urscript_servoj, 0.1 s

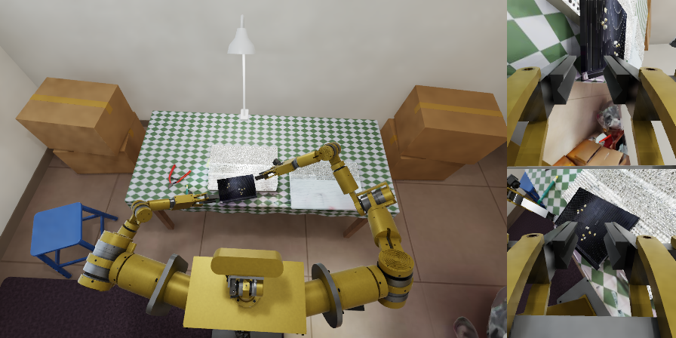R joints -35 67 60 -68 74 82 -9, 518 -27 160, 6 71 -70, 74 -51 -45, 31. L joints 82 70 -79 -106 -55 59 -46, 431 202 51, 37 -79 -49, 11 -49 87, 30. Camera -122 -13 1330, 50 1 -86, 5 -100 1
servoj([-0.6111, 1.1651, 1.0504, -1.1887, 1.2884, 1.4344, -0.1635]) # right
rq_move(169) # right
servoj([1.4316, 1.2260, -1.3804, -1.8533, -0.9678, 1.0277, -0.8069]) # left
rq_move(170) # left

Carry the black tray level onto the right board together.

servoj([-0.8473, 1.1145, 1.0938, -1.2692, 1.3911, 1.2600, -0.0300]) # right
rq_move(165) # right
rq_move(166) # left
